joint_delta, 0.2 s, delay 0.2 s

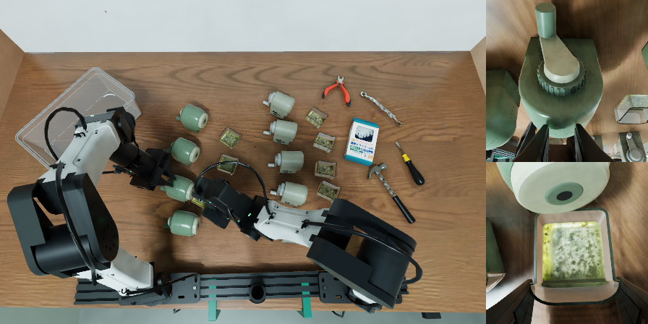R joints 59 112 51 9 -2 0, 223 132 23, 30 55 -78, 87 -50 -2, 54. L joints 10 105 69 -70 24 -57, 266 234 91, -16 -45 -88, 95 -31 -2, 19. Camera 57 31 795, 35 1 -94, 0 -100 -1

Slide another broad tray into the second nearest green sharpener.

R502499517502500501489 L497520482523464503499
